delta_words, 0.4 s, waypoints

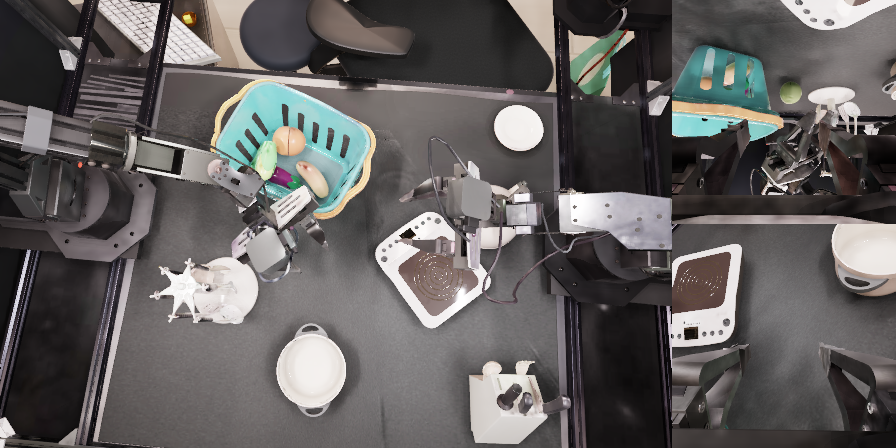R -45 653 74, 57 68 -46, -78 26 -57, 56. L 107 599 125, -81 58 7, -7 2 -100, 56. Camera 758, 0 98 20, 100 0 0

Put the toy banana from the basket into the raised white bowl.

R right 42 up 16 near 49 tipnear 5 cw 1 tipleft 7 L left 70 up 13 away 85 tipnear 11 cw 20 tipright 19
